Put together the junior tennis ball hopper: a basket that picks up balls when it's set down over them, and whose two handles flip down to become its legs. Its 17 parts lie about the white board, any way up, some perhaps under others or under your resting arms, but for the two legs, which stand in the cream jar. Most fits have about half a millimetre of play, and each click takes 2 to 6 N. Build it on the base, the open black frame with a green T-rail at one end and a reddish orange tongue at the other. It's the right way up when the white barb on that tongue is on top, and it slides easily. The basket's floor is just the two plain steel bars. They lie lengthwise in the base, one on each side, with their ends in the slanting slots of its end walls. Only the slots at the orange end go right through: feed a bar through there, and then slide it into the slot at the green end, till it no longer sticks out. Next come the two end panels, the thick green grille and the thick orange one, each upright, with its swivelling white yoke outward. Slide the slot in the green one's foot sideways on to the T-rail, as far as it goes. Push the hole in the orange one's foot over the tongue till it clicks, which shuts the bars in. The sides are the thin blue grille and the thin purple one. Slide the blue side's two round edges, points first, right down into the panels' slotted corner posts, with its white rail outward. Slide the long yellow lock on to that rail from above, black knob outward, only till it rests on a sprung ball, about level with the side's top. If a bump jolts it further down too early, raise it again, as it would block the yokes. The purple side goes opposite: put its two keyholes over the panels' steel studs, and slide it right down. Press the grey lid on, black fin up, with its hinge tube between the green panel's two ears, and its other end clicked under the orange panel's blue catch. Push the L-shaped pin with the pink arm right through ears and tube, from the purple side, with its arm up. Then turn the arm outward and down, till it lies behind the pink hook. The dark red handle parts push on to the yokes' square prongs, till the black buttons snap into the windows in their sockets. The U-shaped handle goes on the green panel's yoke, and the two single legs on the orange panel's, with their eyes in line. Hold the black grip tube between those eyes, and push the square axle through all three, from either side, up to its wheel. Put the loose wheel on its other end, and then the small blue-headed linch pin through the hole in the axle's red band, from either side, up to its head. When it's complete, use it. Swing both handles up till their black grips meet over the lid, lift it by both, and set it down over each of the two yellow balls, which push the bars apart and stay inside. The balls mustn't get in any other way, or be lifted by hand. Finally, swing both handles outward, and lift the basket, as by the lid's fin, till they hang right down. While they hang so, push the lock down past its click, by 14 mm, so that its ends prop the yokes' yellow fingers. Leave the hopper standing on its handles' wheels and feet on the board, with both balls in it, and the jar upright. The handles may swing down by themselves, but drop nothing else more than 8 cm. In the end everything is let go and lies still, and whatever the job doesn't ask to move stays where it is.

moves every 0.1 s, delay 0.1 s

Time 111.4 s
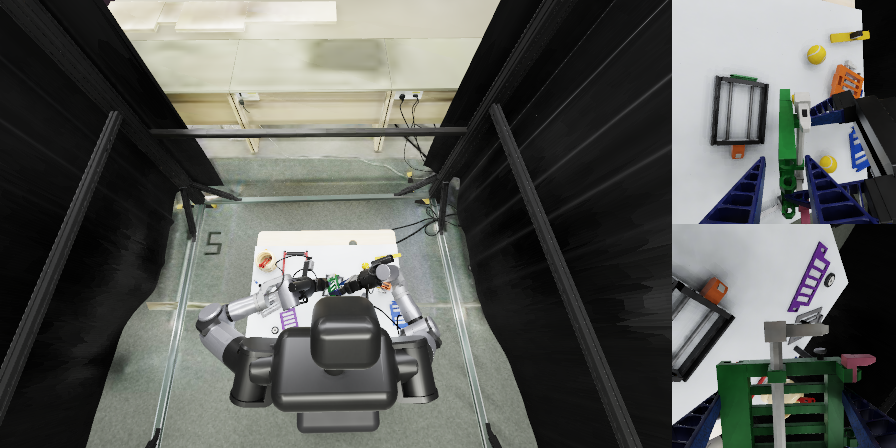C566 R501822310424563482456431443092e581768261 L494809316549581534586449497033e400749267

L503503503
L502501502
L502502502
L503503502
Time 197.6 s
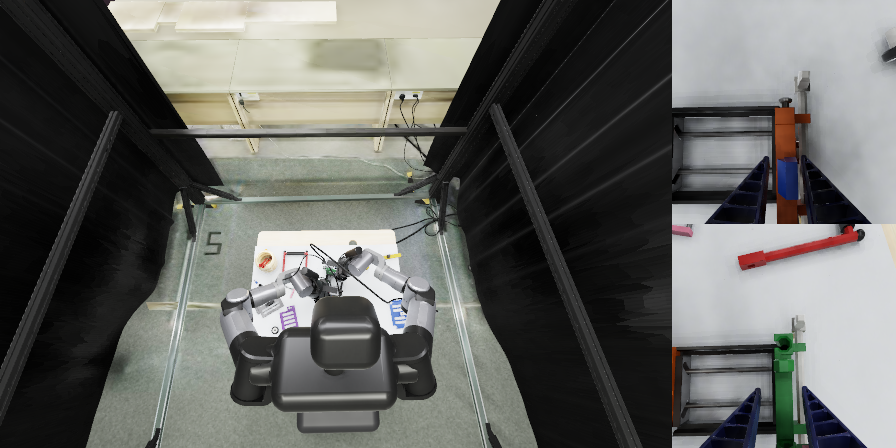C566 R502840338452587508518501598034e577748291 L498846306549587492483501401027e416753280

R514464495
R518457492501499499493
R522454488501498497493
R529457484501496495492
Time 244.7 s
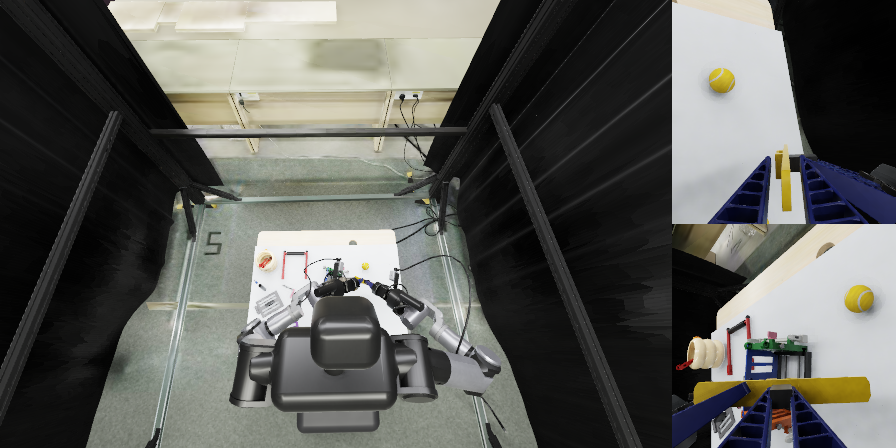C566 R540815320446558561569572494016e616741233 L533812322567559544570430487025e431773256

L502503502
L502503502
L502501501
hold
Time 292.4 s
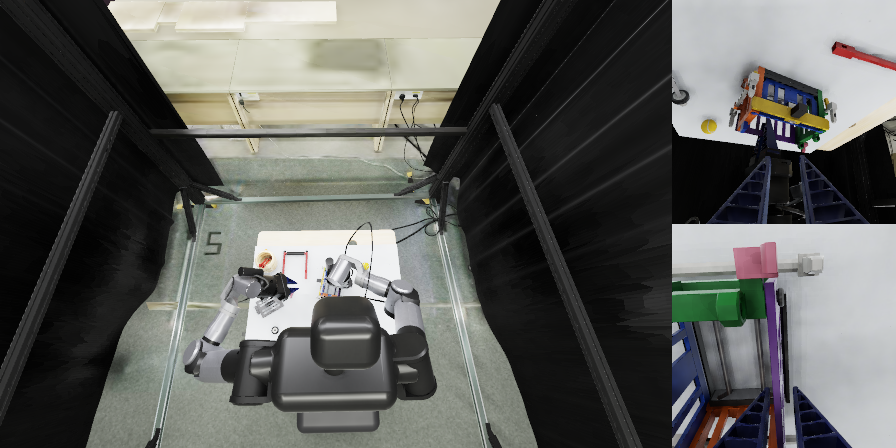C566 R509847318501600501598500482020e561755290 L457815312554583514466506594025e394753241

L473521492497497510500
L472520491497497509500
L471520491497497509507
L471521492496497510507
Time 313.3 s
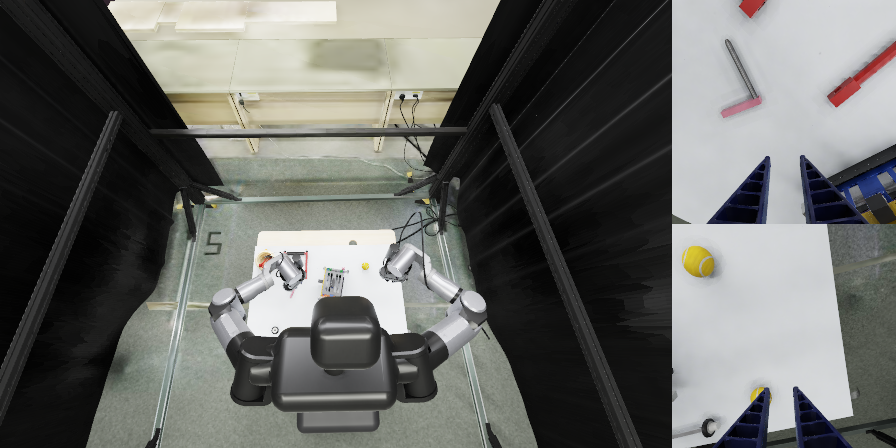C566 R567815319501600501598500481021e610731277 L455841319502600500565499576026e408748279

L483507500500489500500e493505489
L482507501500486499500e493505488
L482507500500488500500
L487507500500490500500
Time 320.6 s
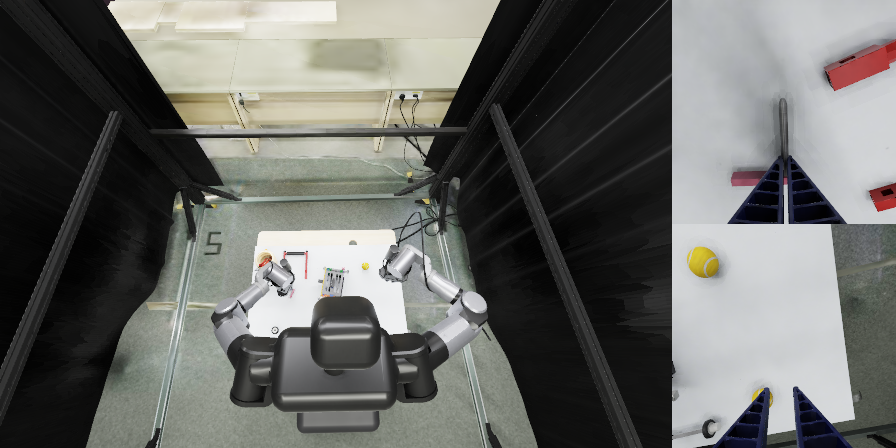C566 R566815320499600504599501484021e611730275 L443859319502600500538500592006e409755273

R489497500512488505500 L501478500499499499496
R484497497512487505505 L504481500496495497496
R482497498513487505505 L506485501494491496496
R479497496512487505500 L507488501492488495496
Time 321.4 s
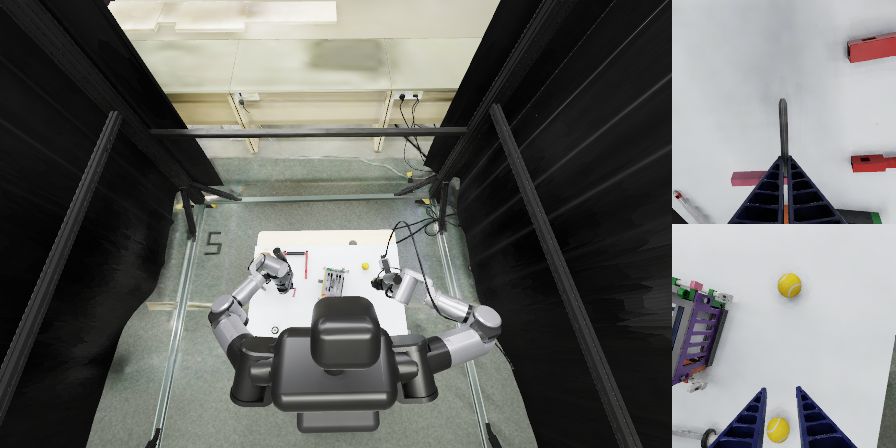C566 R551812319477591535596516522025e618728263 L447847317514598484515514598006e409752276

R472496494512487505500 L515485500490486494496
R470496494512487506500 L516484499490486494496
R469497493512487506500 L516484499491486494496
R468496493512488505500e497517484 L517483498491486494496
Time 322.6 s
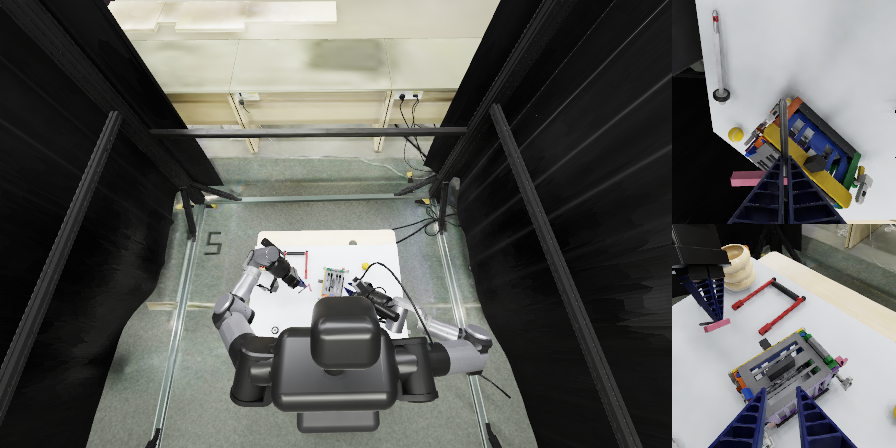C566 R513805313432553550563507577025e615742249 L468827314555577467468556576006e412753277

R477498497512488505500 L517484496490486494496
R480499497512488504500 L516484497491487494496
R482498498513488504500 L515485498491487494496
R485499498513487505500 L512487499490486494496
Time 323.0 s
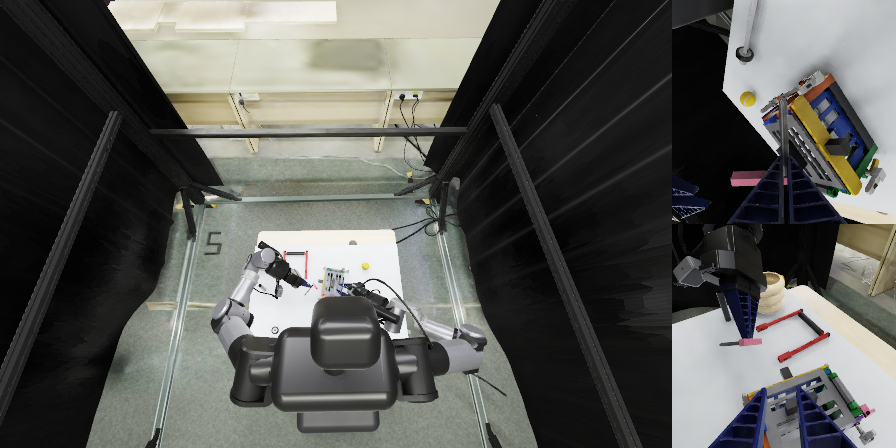C566 R504804311419538545547497588025e613745250 L475821313568566469459570559006e410755273

R487500499512487505500 L511488498490486493496
R489502502508492503500 L509490499492488494496
R490503504505496501500 L507493499494491496496
R491502503504497501500 L505494500495493497496
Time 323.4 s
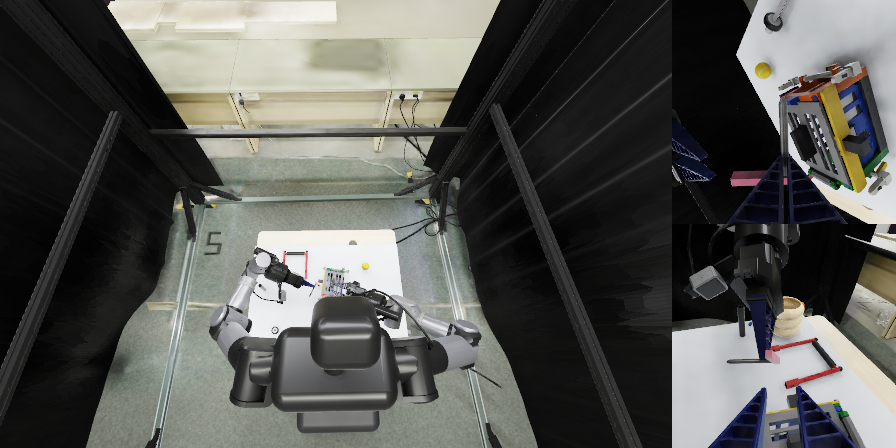C566 R498803310411527537535487593025e610748253 L478817312579556474456580541006e409757268

R492502502503497500500 L504495500496495497496
R494502502 L503496500498496498496
R495501503 L503497500498497498496
R495502503 L502497500498497498496
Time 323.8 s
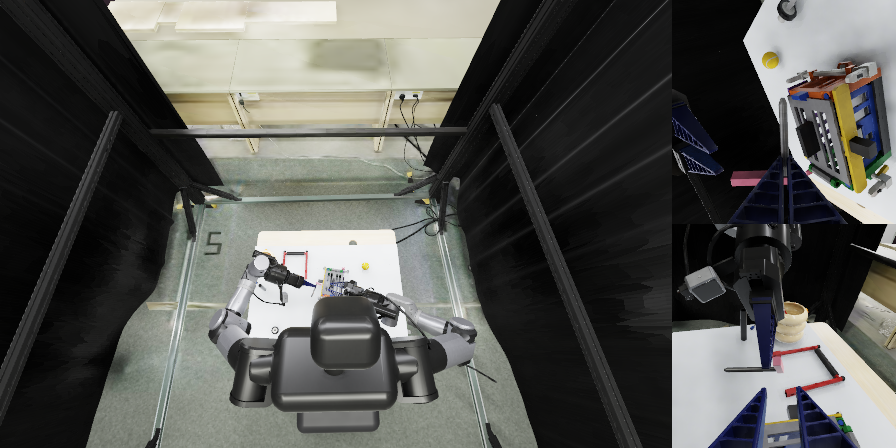C566 R495804311410525535532484593025e608750255 L480816312582553477456583534006e408758266

R495502502 L502497501498497498496
R495502502 L503497500498498498496
R497501502 L502497501
L501498501
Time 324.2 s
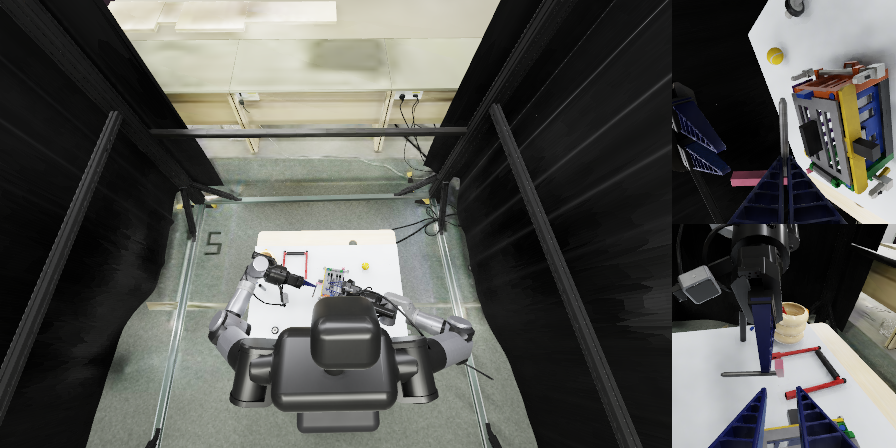C566 R493805312410525535532484593025e607751256 L480815312584551479456585530006e408759265

L501498501
L501498500
L501498500
L501498500
L501498500
L501498500
L501498500
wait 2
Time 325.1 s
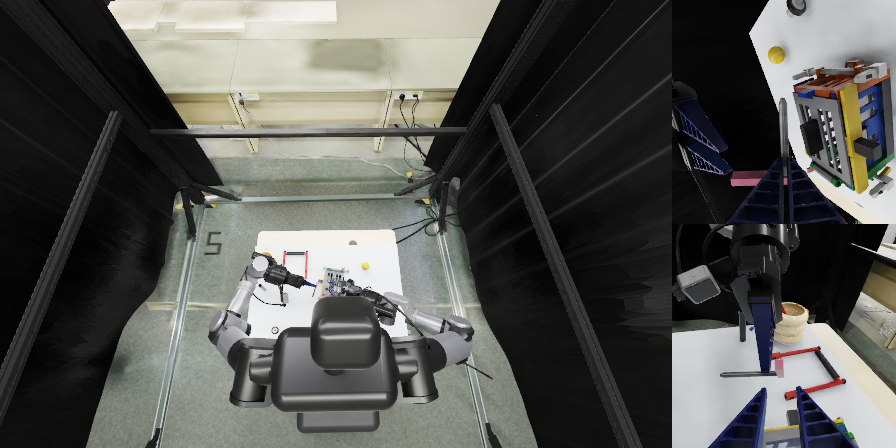C566 R493805312410525535532484593025e607751257 L480815312584550479457585530006e408759265

hold
R498501500
R496502501
R494502502
R493501502499501500500
R494501501
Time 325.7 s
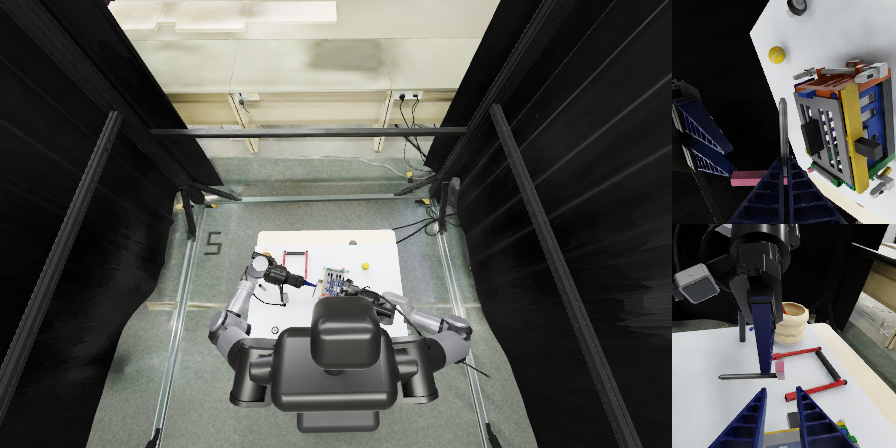C566 R491806313410526536532484593025e605752258 L480815312584550479457585530006e408759265

R494500501
R494501502
R495501502
R494501502
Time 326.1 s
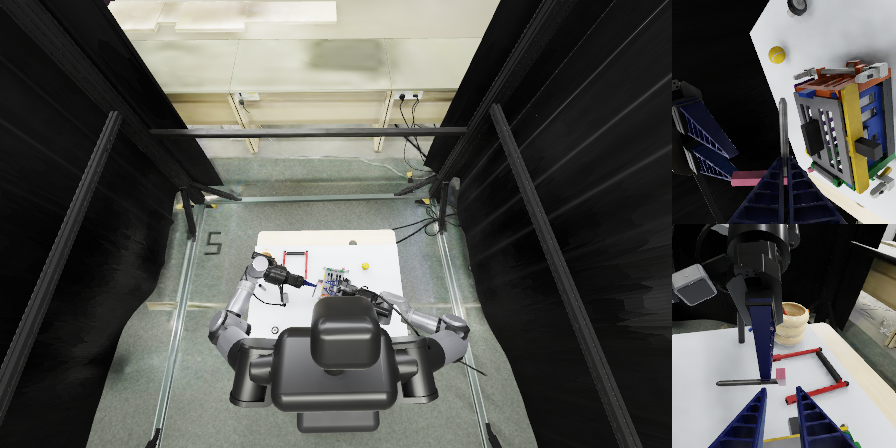C566 R489806313410526536533484593025e604754258 L480815312584550479457585530006e408759265

R494502503
R495501502
R495501502
R494501502
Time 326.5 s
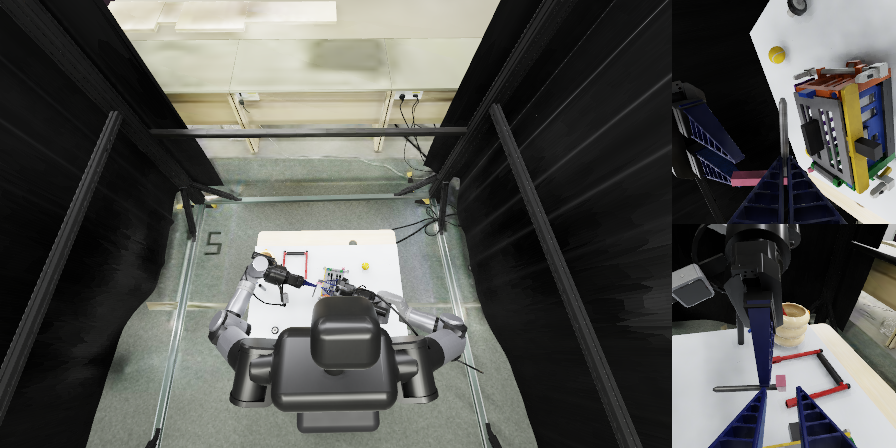C566 R487807314410526536533484593025e602755259 L480815312584550479457585530006e408759265

R495501502
R495502502
R494502503
R496501502
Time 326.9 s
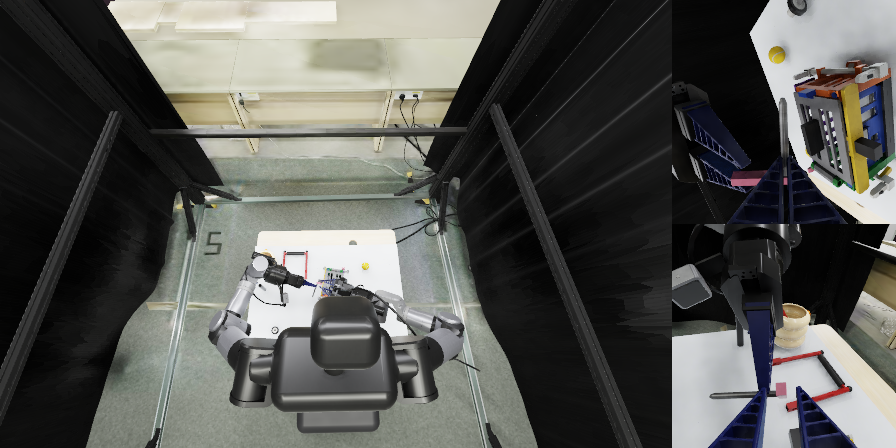C566 R485807315410526536533484593025e600756260 L480815312584550479457585530006e408759265

R497500501
R496501501
R497500501
hold
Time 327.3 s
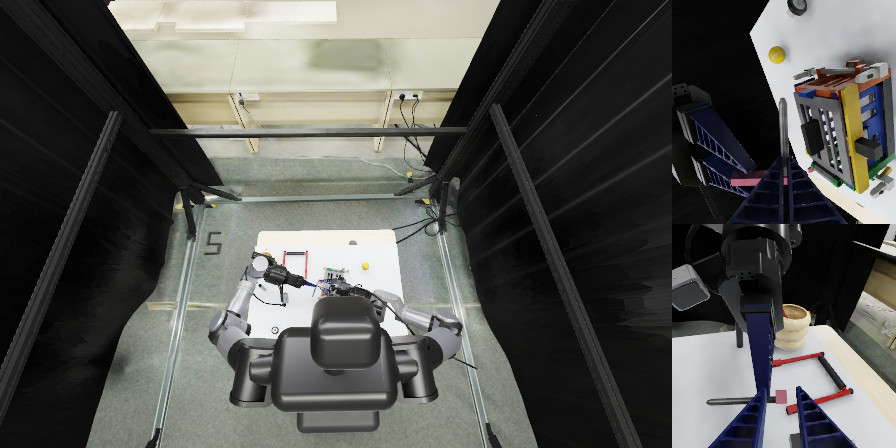C566 R483808316410526536533484593025e599757261 L480815312584550479457585530006e408759265

hold
hold
R500500500500500500475
R500500500500500500475
R500500500500500500488
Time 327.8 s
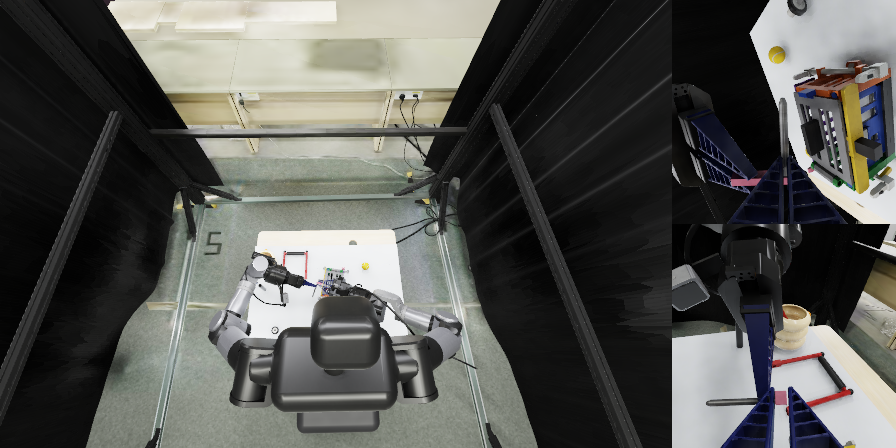C566 R483808316410526536533484593010e599757261 L480815312584550479457585530006e408759265

R500500500500500500494
R500500500500500500494
R500500500500500500494
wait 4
L500500500500499500516
L500500500500499500516
L500501500500500500512
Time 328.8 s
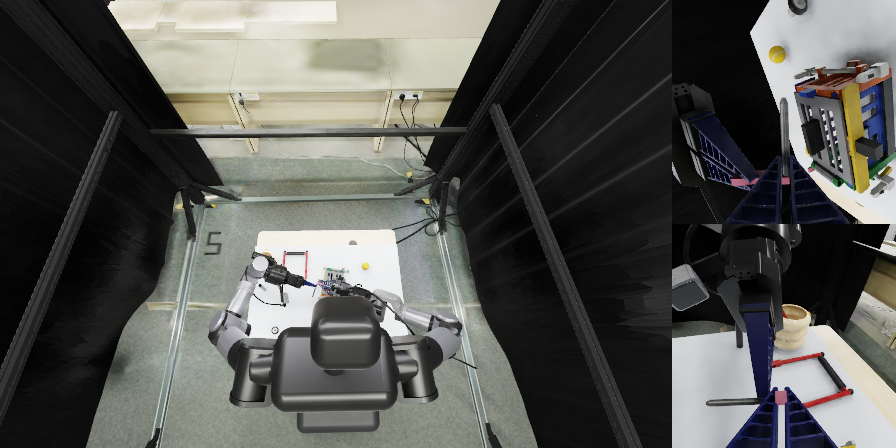C566 R483808316410526536533484593007e599757261 L481815312584550479457585530014e408759264

hold
hold
hold
hold
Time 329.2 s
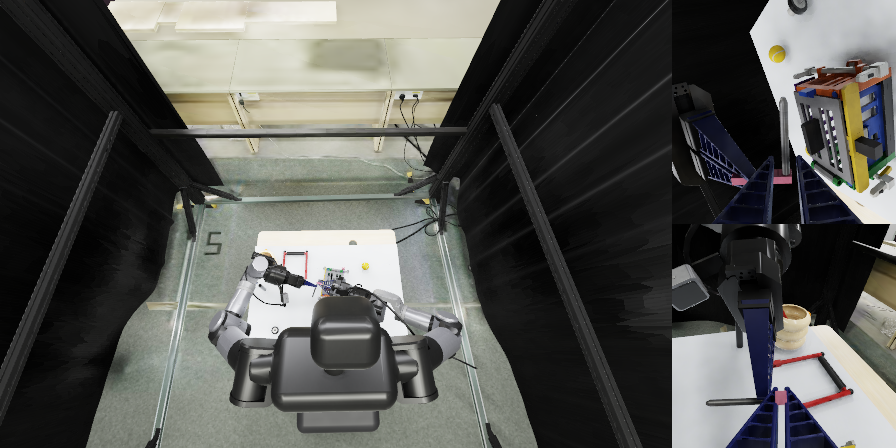C566 R483808316410526536533484593007e599757261 L480815312584550479457585530020e407758264

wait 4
L490494503
L480488506
L474485510
L475485509
L485491507498497502513
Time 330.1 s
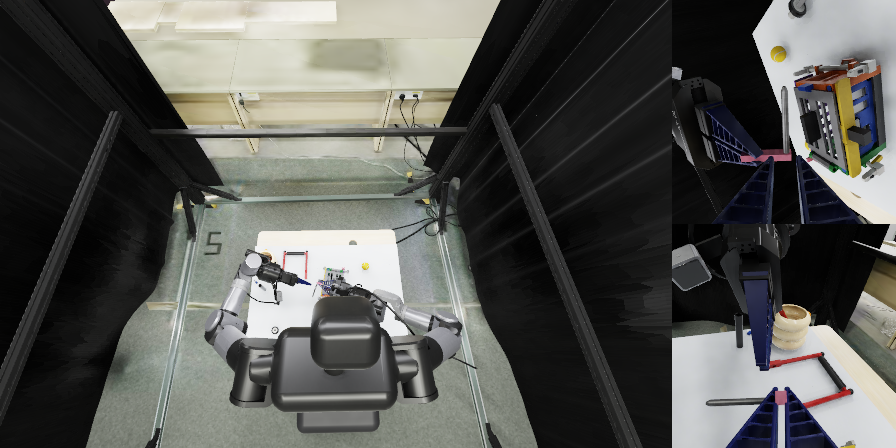C566 R483808316410526536533484593007e599757261 L473810314584550478457585530020e405756265

L496498505496495503513
L502500504493492503521
L502502505489489505515
L504502507489488506521
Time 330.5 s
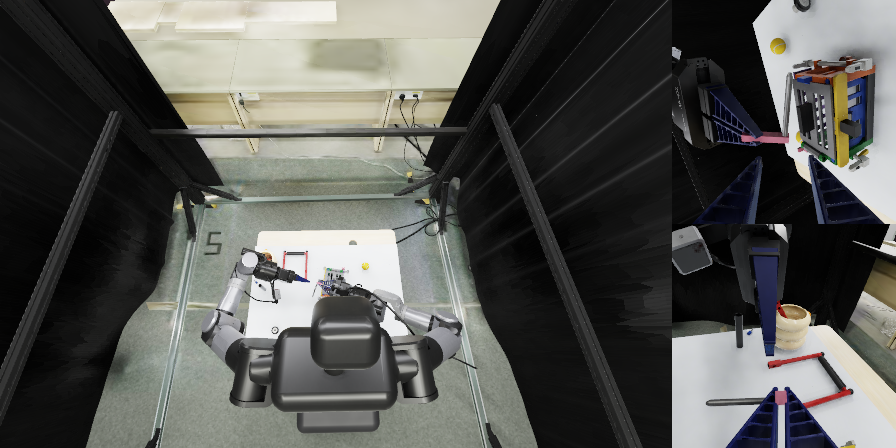C566 R483808316410526536533484593007e599757261 L471809316584551482452586517042e403754265

L505501509489489506514
L505501509489489505520
L506500512489488505514
L506500513489489506521
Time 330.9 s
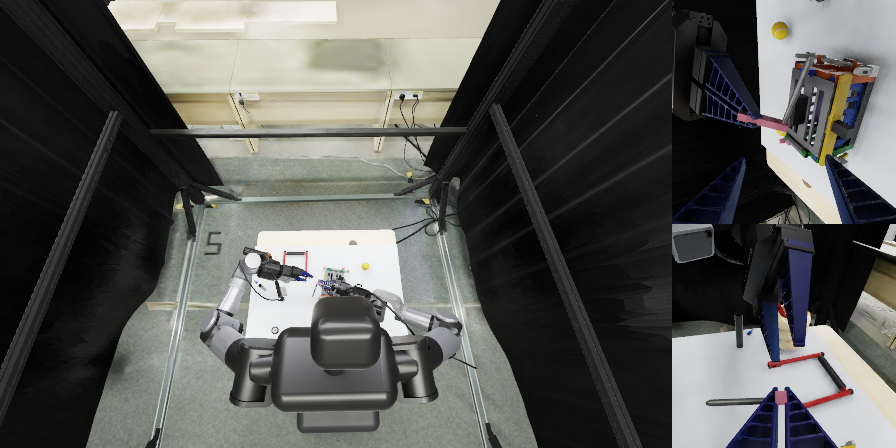C566 R483808316410526536533484593007e599757261 L474809320583554487445583492068e402754265

L507500514489489506514
L508500515489489505507
L508500514489489505500
L509500515489488506500
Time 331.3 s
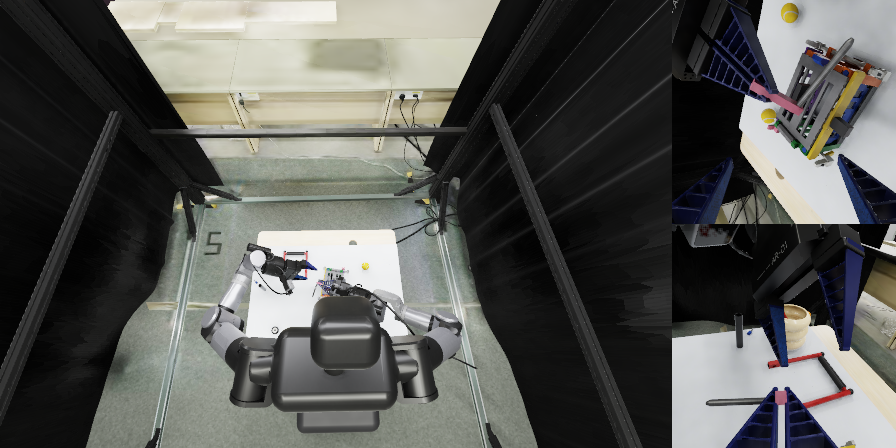C566 R483808316410526536533484593007e599757261 L477809326581558491442575467085e403753268

L509500514489489506500
L509500514490489505500
L508501514489489505500
L507500513489489505500
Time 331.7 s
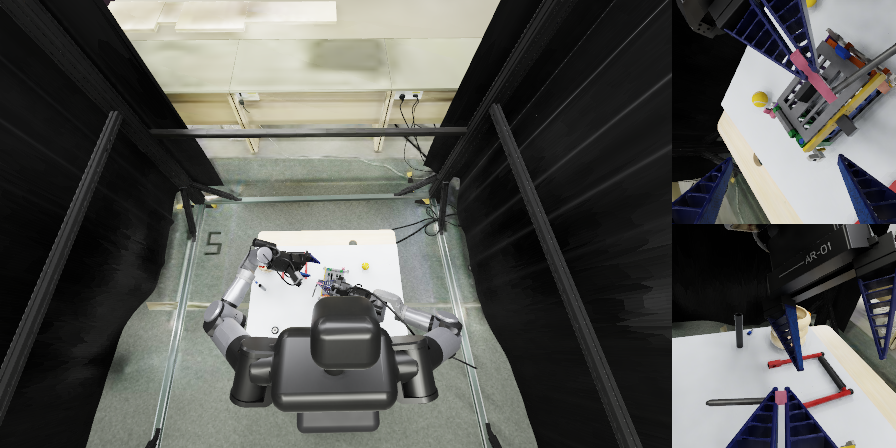C566 R483808316410526536533484593007e599757261 L480810332578563494445563445085e405751273

L507500513490489505500
L504501508494493503500
L503500506495494503500
L502501507493493504500
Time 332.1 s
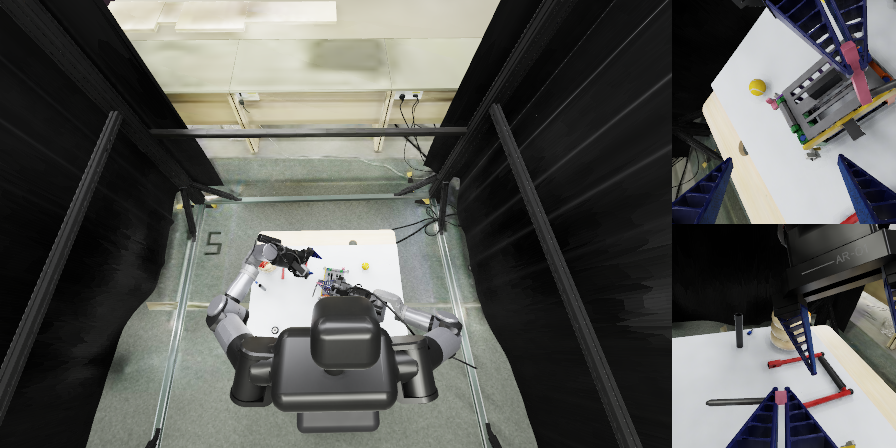C566 R483808316410526536533484593007e599757261 L482810336575566495450551430085e407749277

L504499507494494503500
L502500504496496502500
L499502504495495504500e488451525
L499503504493493505500
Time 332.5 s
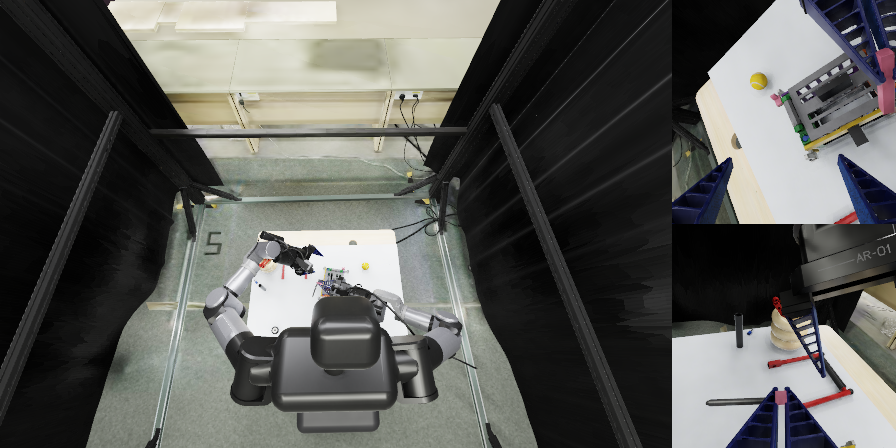C566 R483808316410526536533484593007e599757261 L484809338574567495456544422085e406742282

L496504506493492506500
L496504504494494505500
L498502503495495504500
L498501503497497502500
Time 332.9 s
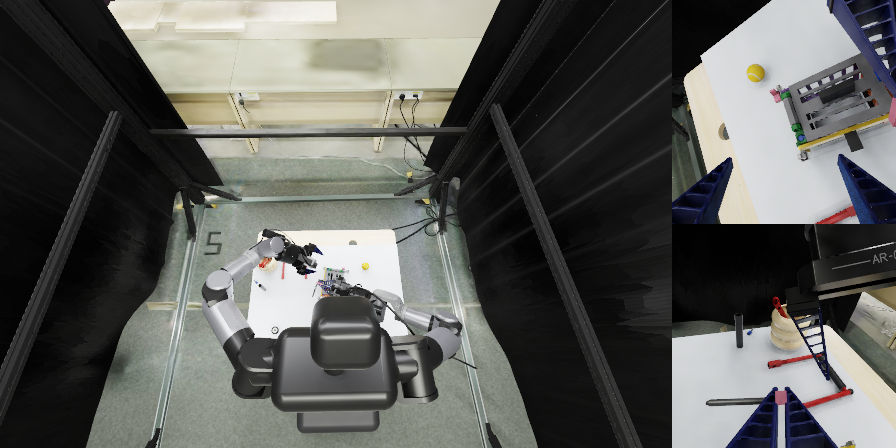C566 R483808316410526536533484593008e599757261 L485810339571570495461534414085e406726291

L497501502
hold
hold
hold
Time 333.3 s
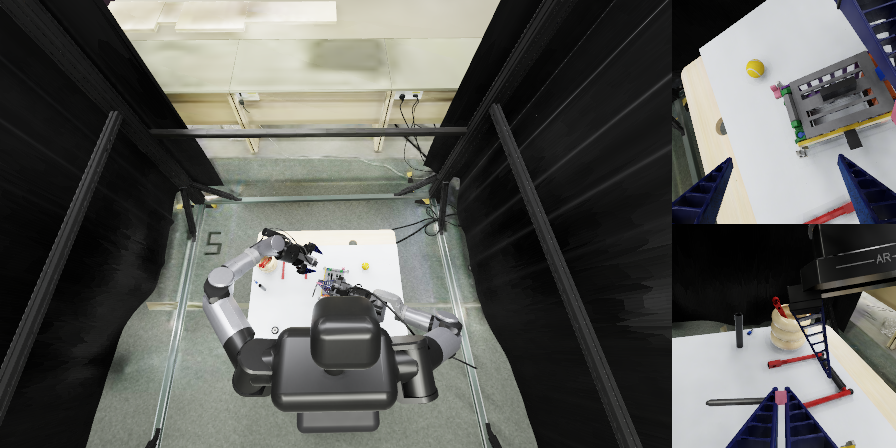C566 R483808316410526536533484593008e599756261 L484810340570571495463531413085e408723293

R500489500
R500479500
R499473500
R499473500
R499483500
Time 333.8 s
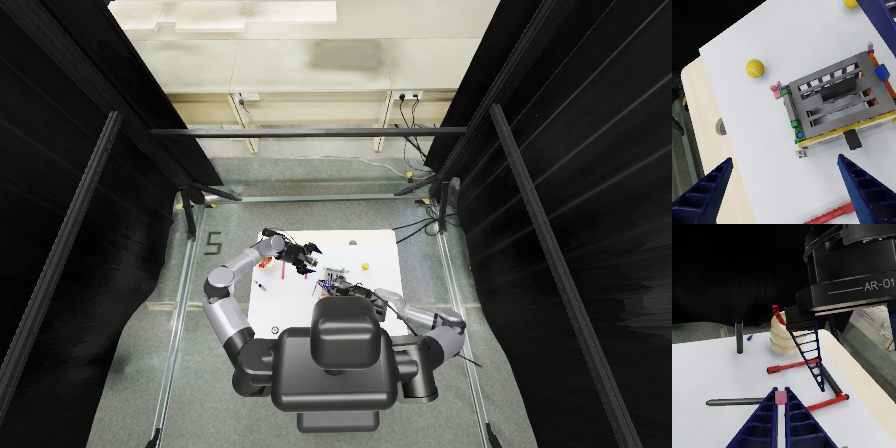C566 R483800315410526536533484593008e602754263 L484810340570571495463531413085e408723293

R499493500
hold
hold
R501500502e500499501
R503502504497502499493e501498503
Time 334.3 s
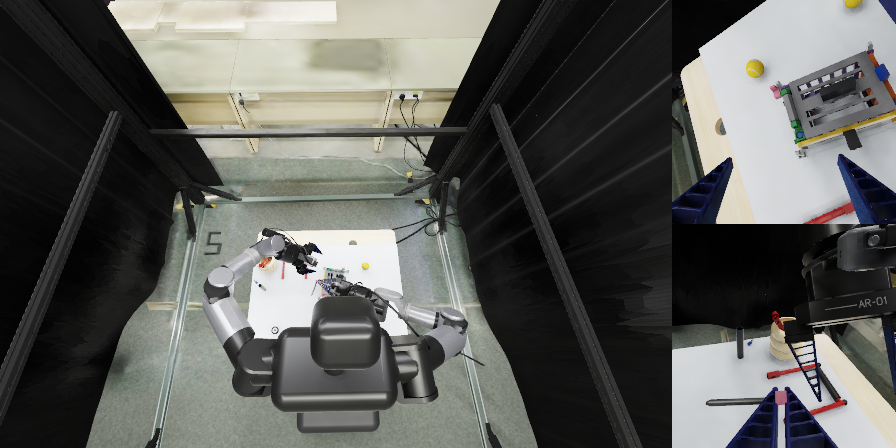C566 R483797315410526536532484593008e603752264 L484810340570571495463531413085e408724293

R506506507494505497494e501497504
R508508508492507497494e501496505
R510510510490508496494e501495507
R514512512489510494493e501494509
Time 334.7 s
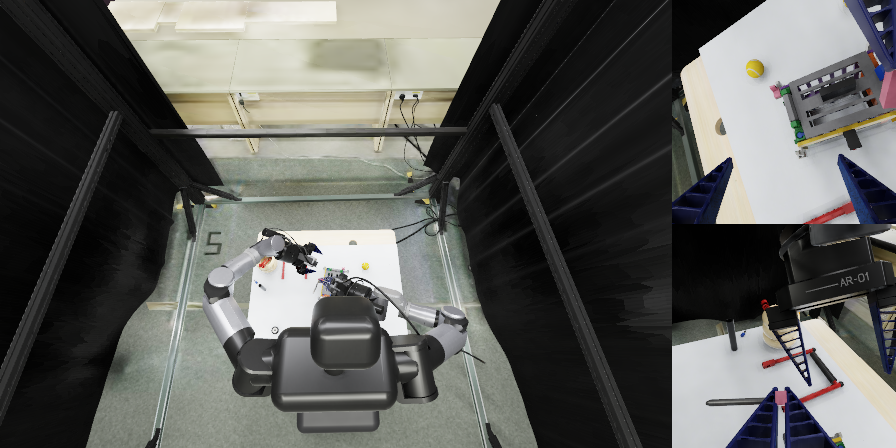C566 R486800319415533540540492591008e603751265 L484810340570571495463531413085e408724293

R518511513488513494493e501493510
R521511513487515494494e502492511
R525510514487517494493e501491511
R530509513487519494493e502490512
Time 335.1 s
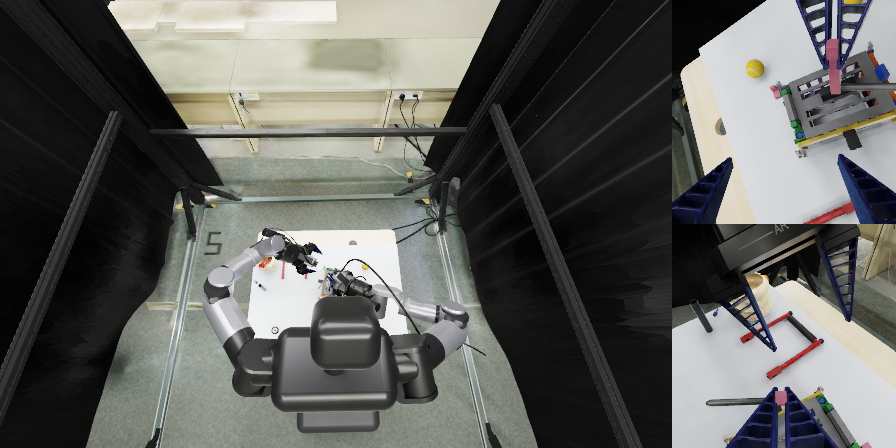C566 R494806325428549549558503581008e603748270 L484810340570571495463531413085e408724293

R534507512488520494494e502489512
R536504511490522494494e501489512
R539502510491523494493e501489512
R541498509493523495494e501488511
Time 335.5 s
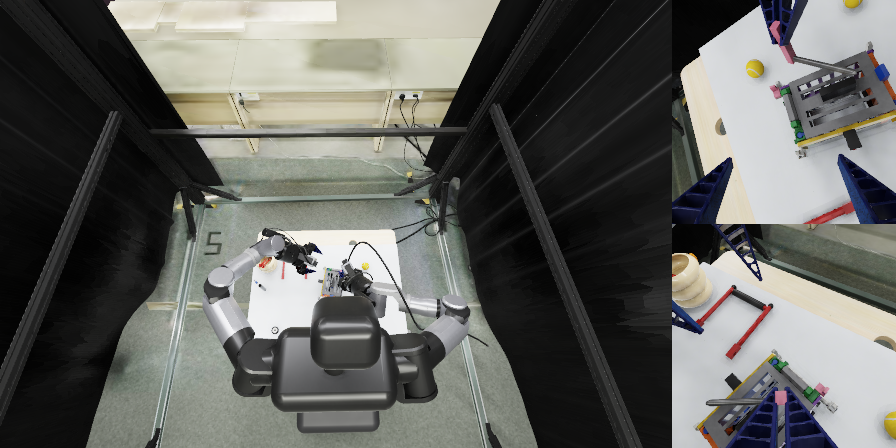C566 R508809331449563558579509560008e604744274 L484810340570571495463531413085e408724293

R543495508494524495493e502488510
R543492505496523495493e501488510
R542489503498523496494e501488509
R540487501499522496494e501489508
